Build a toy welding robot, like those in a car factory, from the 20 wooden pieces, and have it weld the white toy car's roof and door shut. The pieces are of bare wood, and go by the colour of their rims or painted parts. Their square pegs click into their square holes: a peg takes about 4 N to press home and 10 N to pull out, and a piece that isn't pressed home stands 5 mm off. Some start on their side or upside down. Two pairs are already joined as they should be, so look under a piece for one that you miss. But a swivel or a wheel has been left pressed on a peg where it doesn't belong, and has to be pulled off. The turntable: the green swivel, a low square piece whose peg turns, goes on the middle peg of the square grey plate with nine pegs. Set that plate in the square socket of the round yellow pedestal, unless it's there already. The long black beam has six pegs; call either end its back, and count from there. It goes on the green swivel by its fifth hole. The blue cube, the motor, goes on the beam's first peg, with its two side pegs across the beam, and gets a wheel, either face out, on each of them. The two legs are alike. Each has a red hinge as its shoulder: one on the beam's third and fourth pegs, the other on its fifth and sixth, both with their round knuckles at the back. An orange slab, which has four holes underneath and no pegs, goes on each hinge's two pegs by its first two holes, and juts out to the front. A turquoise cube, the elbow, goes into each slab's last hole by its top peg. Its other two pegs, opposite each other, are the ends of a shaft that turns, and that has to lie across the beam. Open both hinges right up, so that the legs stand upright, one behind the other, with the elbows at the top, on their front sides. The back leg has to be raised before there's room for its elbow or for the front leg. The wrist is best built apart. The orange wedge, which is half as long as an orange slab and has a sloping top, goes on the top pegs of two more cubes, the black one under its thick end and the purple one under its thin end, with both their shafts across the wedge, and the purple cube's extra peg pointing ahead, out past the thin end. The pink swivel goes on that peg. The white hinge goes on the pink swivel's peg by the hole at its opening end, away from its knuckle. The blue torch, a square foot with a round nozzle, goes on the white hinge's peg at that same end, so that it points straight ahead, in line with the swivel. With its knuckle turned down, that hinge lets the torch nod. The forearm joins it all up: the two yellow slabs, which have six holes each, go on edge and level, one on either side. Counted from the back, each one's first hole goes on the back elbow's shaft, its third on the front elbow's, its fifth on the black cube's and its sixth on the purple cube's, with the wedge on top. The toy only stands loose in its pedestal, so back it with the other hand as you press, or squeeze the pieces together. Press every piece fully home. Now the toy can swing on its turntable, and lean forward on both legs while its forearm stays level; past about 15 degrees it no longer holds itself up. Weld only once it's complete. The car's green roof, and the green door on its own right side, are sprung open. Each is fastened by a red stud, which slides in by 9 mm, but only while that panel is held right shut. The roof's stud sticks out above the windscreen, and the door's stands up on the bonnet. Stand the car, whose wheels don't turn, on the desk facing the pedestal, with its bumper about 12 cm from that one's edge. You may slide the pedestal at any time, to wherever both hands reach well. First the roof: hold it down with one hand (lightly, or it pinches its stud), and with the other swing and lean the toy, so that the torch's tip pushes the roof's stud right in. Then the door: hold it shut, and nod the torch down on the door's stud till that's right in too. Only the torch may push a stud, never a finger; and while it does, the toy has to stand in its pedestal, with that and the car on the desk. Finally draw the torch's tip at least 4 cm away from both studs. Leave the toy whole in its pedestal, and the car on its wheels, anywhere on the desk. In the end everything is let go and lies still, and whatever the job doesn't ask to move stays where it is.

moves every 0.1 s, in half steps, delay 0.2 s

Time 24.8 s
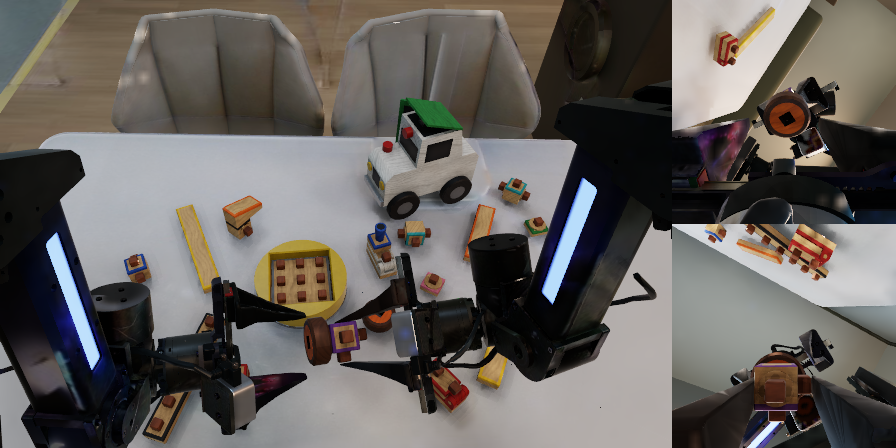C549 R498630322402521495514544411042 L490629320596517522502417556071

L513500512
L513502512
L513502512
L509500509504498501460
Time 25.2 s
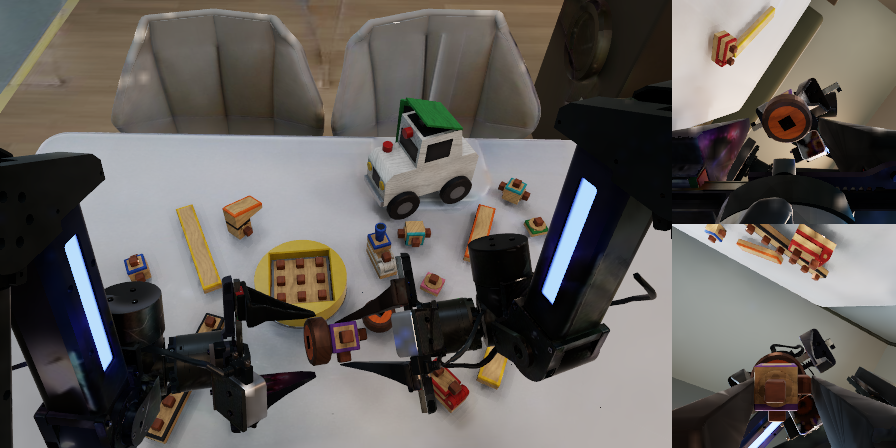C549 R498630322402521495514544411042 L493629321596517522502417556071

L503498508504498501460
L499498506502498500460
L499502504500498502460
L499502504500498502460
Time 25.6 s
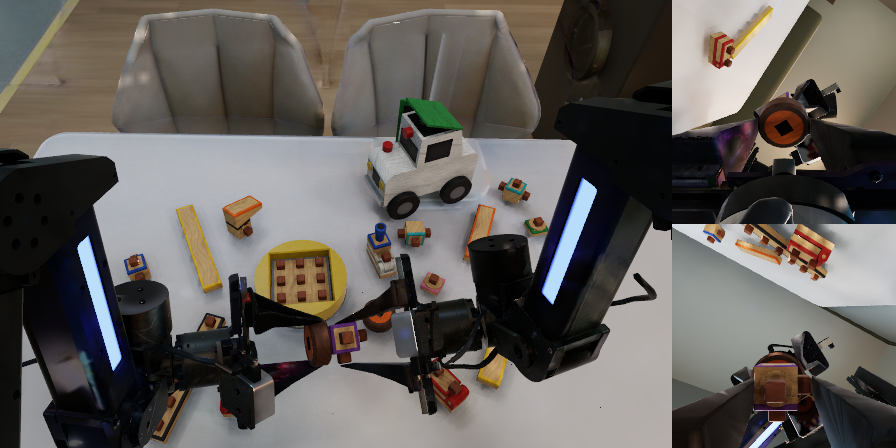C549 R499630322402522495514543411042 L494629322596517522502416555051

L499500504502498502460
L499500504
L499502504
hold
